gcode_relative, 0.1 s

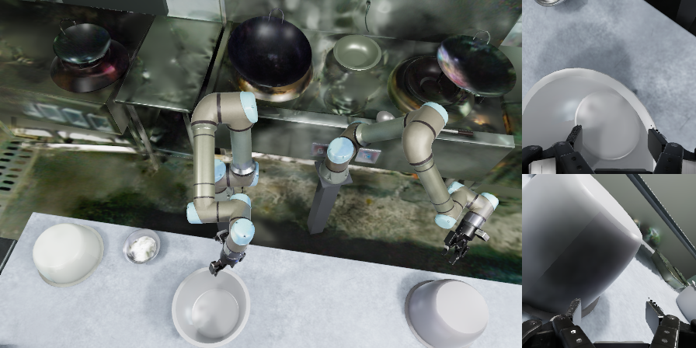R -572 -617 149, -59 73 -35, 37 63 68, 71. L -471 324 258, -10 31 -95, 33 -89 -33, 71. Camera -896 258 1676, 50 -10 -86, -19 -98 0

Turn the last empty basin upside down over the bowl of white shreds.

T1 G91 G1 X0.0 Y0.0 Z0.0 A0.0 B0.0 C0.0 S70.3
T2 G91 G1 X-1.9 Y-14.6 Z0.6 A-0.6 B0.0 C1.8 S70.8
